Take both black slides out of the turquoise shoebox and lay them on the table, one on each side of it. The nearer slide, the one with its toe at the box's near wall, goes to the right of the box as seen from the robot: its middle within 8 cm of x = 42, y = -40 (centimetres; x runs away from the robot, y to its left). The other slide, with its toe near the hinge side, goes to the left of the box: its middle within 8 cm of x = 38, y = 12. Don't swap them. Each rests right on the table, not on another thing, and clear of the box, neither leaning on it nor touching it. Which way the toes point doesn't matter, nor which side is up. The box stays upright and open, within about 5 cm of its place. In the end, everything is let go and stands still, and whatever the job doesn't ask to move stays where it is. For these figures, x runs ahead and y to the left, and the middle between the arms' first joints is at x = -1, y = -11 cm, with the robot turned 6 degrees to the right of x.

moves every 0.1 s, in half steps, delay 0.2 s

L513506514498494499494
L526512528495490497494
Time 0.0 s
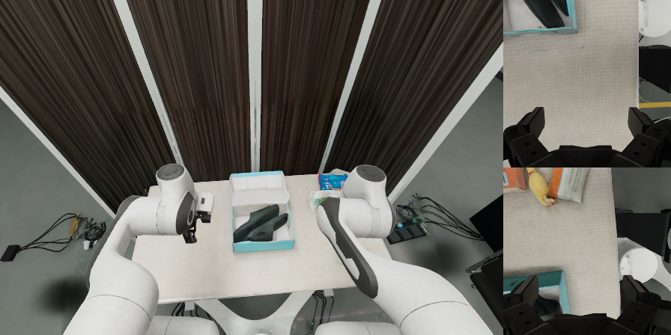C550 R571702344498600500496500400085e568616226 L446702346500600501499501400085e443617228

L541518545492486498491
L545518552492482498495
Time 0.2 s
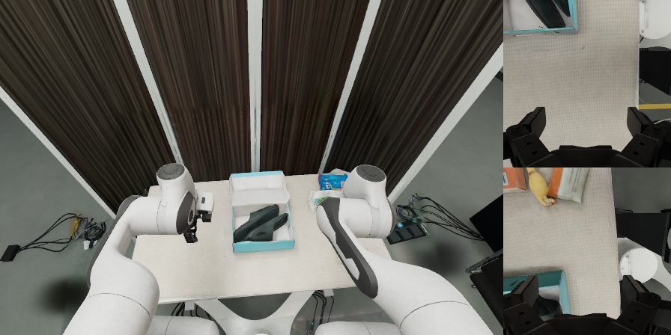C550 R571702344498600500496500400085e568616226 L448703348501600500503500400079e443615232

L546518550492482498491
L544518545492484498494
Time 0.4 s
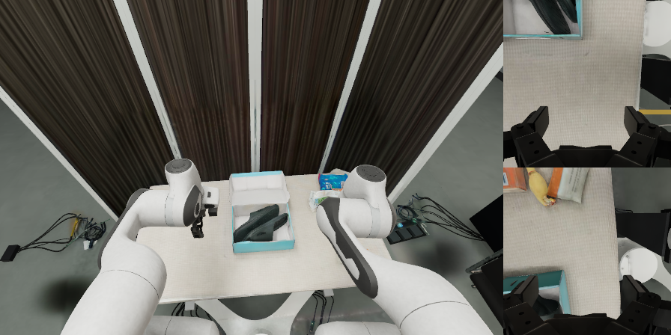C550 R571702344498600500496500400085e568616226 L453705354502600497509496400074e444612239

L543522546492484498490
L545522547492482498494
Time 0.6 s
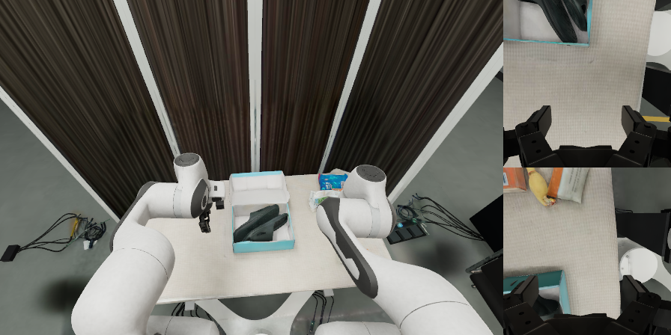C550 R571702344498600500496500400085e568616226 L457707358503600494515493401068e445610247

L545524547493482496491
L545524547493482496494
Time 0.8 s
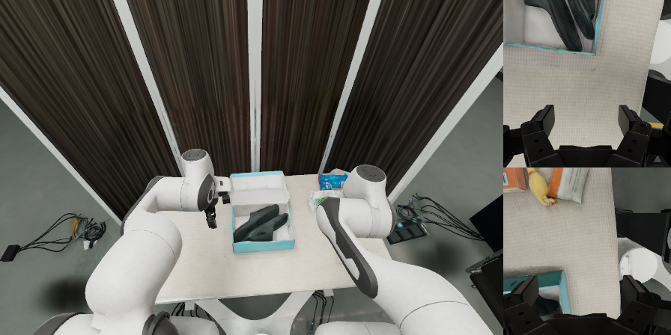C550 R571702344498600500496500400085e568616226 L463710364505599491523490403061e446609257

L544524545492482498491
L545526543492484498494
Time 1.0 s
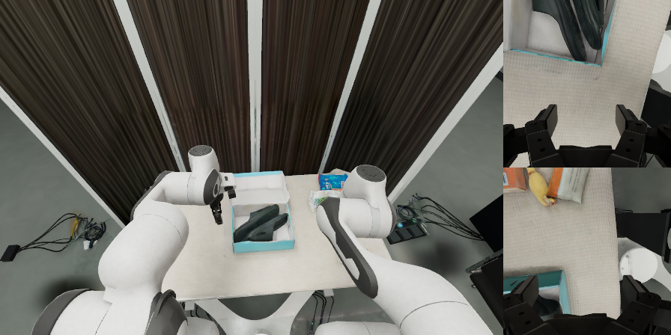C550 R571702344498600500496500400085e568616226 L466712368506599489528488405056e446609262

L545528543492484498491
L543532542490482497494
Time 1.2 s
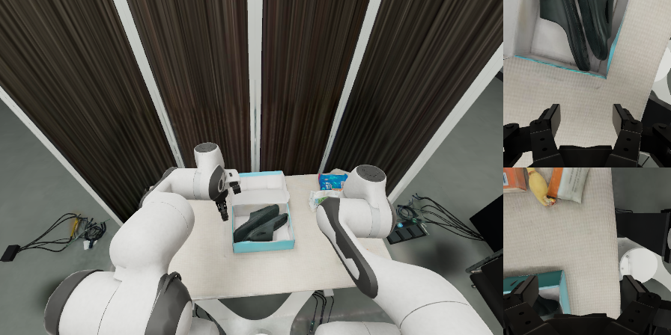C550 R571702344498600500496500400085e568616226 L470715372508599487534485407051e447609270

L542536539490482497491
L543536537493482496494
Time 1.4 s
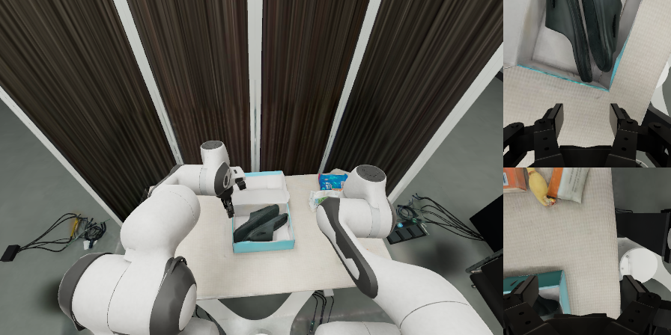C550 R571702344498600500496500400085e568616226 L475718376509598484540482410045e448610277

L527522522496490498500
L521522516496492498500
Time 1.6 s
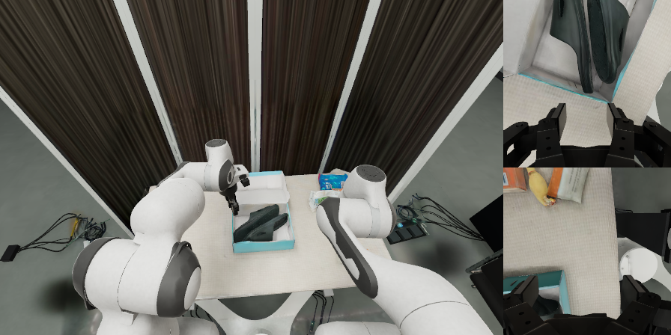C550 R571702344498600500496500400085e568616226 L480723380512598482546478414039e449612285

L518524512496490498500
L525532516495490497500
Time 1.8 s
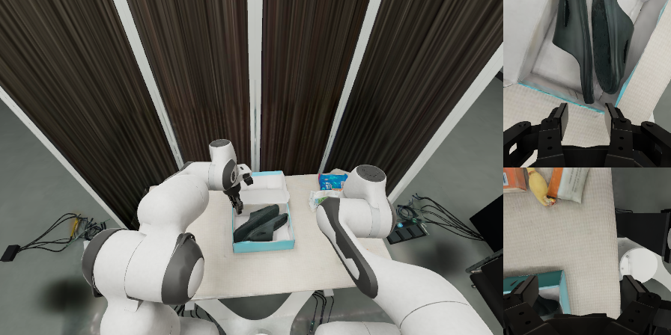C550 R571702344498600500496500400085e568616226 L481724381513597481547477415039e449612287

L517522511496494498500
L511514506498494499500
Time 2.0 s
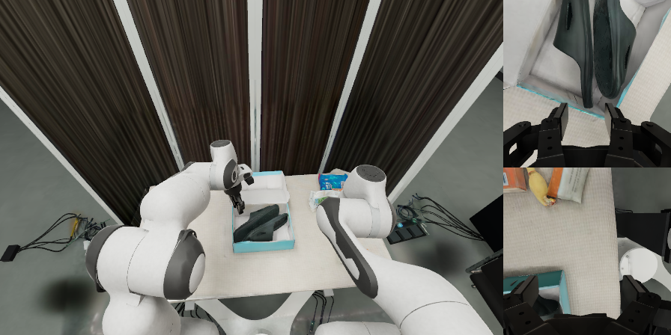C550 R571702344498600500496500400085e568616226 L483728382514597480550475417039e449613290

L506512501498494499500
L509520500498494499500
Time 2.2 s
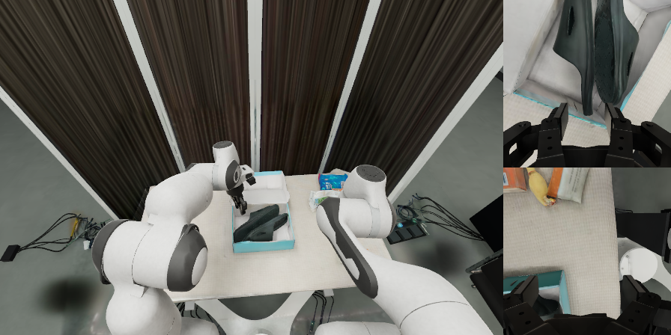C550 R571702344498600500496500400085e568616226 L484729383515597479552475419039e449614292

L509520500
L508514502498496499500
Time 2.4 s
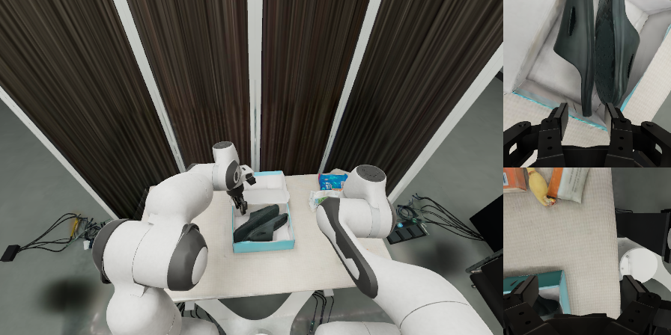C550 R571702344498600500496500400085e568616226 L484730383515596479553474420039e450614293

L507512499
L506514501498496499500
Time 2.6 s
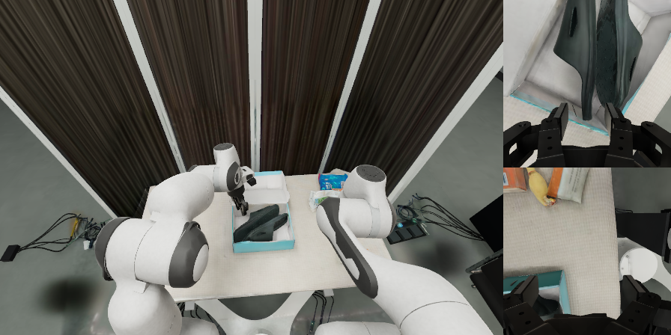C550 R571702344498600500496500400085e568616226 L485732383516596478555473421039e450615294

L506514501
L506508501
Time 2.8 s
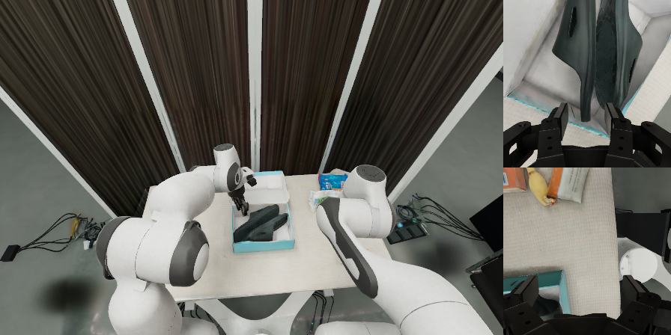C550 R571702344498600500496500400085e568616226 L485733383516596478555473421039e450615294

L504502502
hold
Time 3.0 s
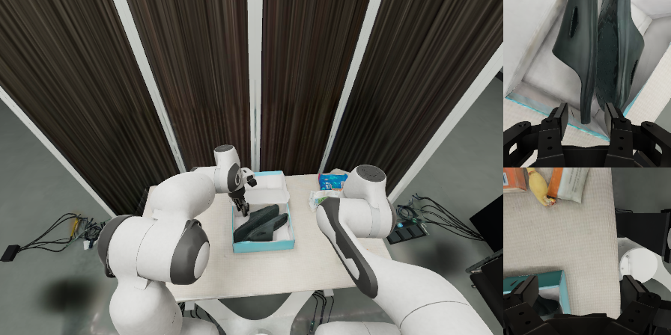C550 R571702344498600500496500400085e568616226 L486734383516596478556473421039e450615295

hold
hold
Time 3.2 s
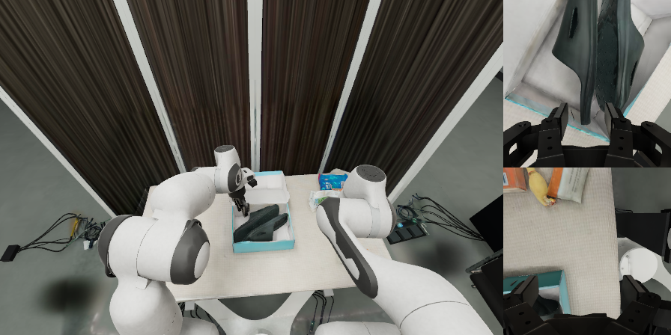C550 R571702344498600500496500400085e568616226 L486734383516596478556473422039e450615295

hold
L504524493
L507546488
L510568482500502500500
L511568483502504501500
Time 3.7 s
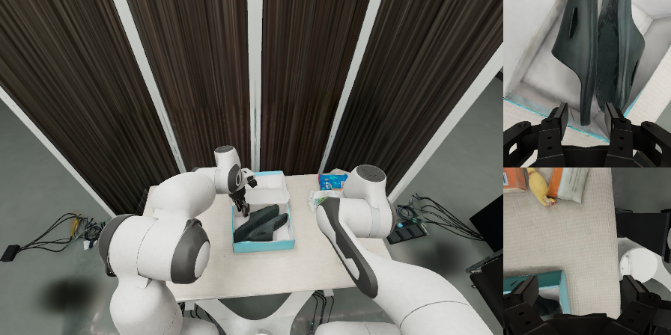C550 R571702344498600500496500400085e568616226 L487740381516596478556472422039e450616297

L508540490
L506534489
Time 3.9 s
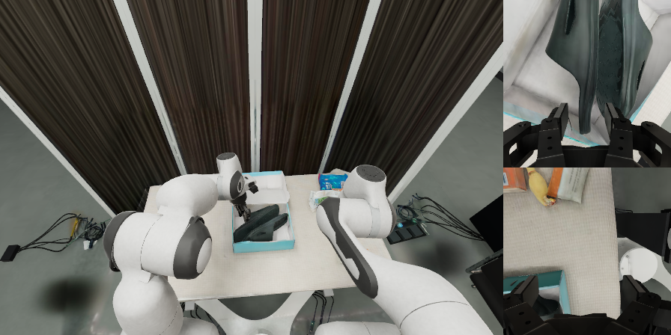C550 R571702344498600500496500400085e568616226 L488747380516596478555473421039e451617300

L505534491
L506542489
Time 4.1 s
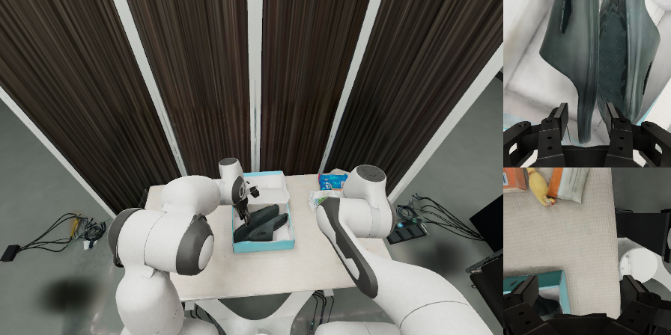C550 R571702344498600500496500400085e568616226 L488749379516596478555473421039e451618301

L505528496
L504514497
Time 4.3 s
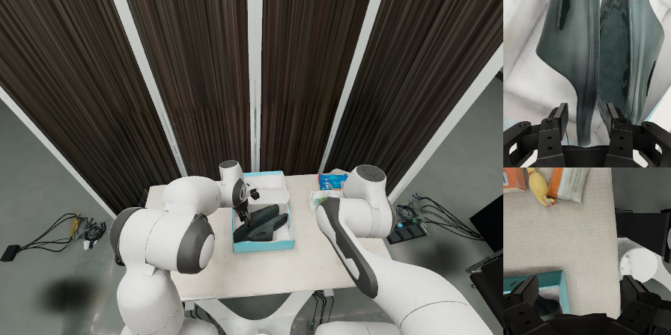C550 R571702344498600500496500400085e568616226 L489754378515596478555473421039e452619303

L502512496
L504520493
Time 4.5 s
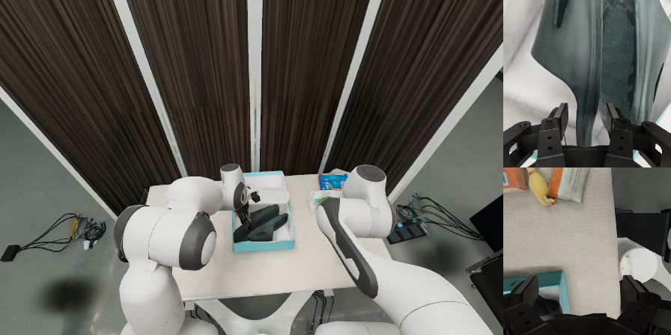C550 R571702344498600500496500400085e568616226 L489755378515596478555473421039e452620303

L505520496
L504514497
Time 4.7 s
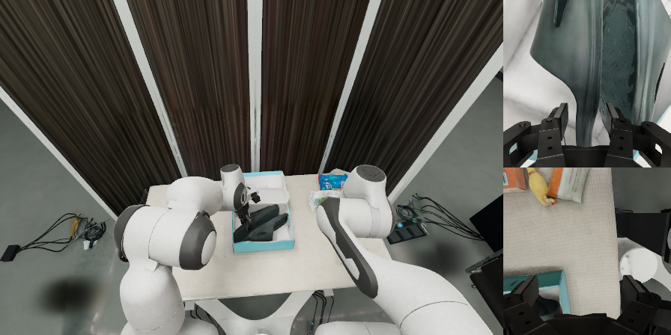C550 R571702344498600500496500400085e568616226 L489757377515596478555473421039e452620304

L504510497
L504512497
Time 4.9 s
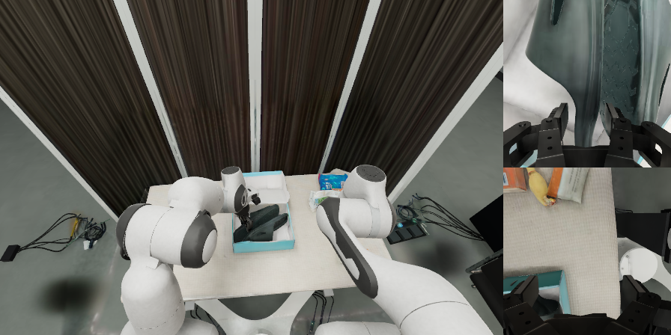C550 R571702344498600500496500400085e568616226 L489758377515596478555473421039e452620305

L505514496
L502510496500502500461
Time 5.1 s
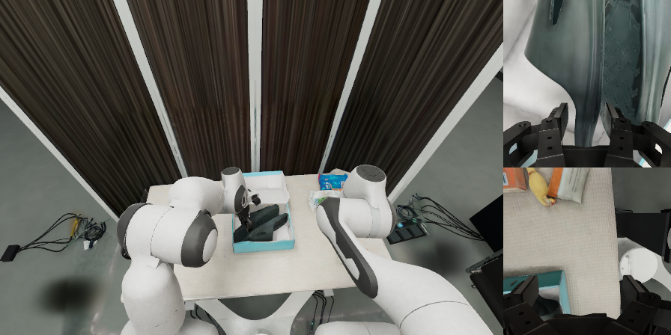C550 R571702344498600500496500400085e568616226 L490759377515596478555473421039e453621305

L501504498500502500461
L500500500500500500465
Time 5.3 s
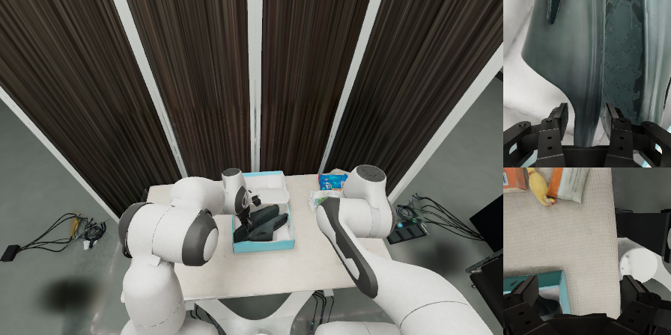C550 R571702344498600500496500400085e568616226 L490760376515596478555473421035e453621306

L500500500500500500474
L500500500500500500481
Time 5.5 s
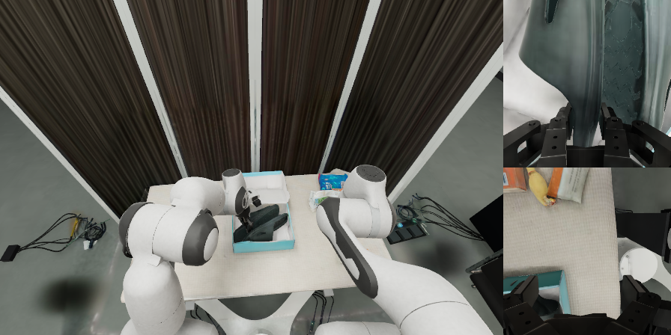C550 R571702344498600500496500400085e568616226 L490760376515596478554473421018e453621306

L500500500500500500482
L500500500500500500482
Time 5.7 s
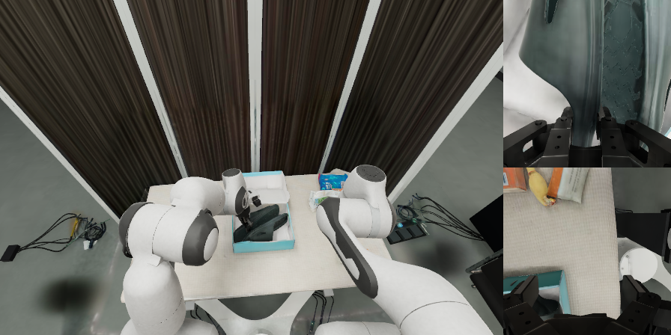C550 R571702344498600500496500400085e568616226 L490760376515596478554473421018e453621306

L499480502502502501482
L499458502
L498432499
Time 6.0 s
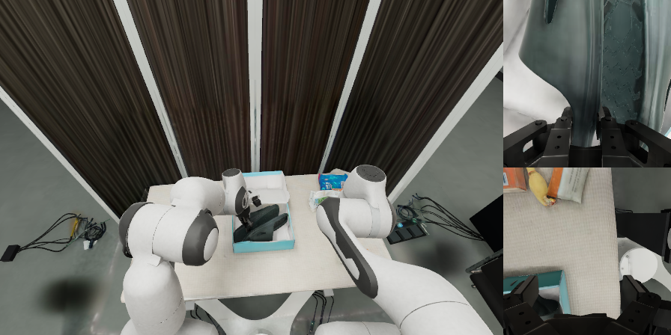C550 R571702344498600500496500400085e568616226 L490759377515596478554473420018e453620305

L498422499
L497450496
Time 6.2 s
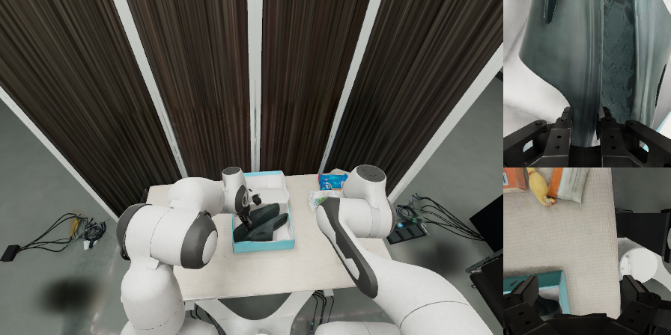C550 R571702344498600500496500400085e568616226 L490753377515597479554474420017e452619301

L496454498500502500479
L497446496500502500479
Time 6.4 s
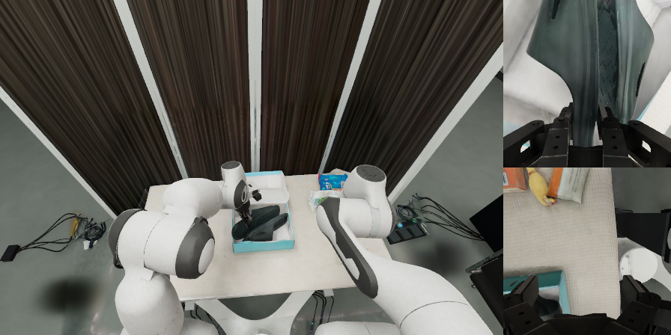C550 R571702344498600500496500400085e568616226 L490746377515597479554474420015e452616297

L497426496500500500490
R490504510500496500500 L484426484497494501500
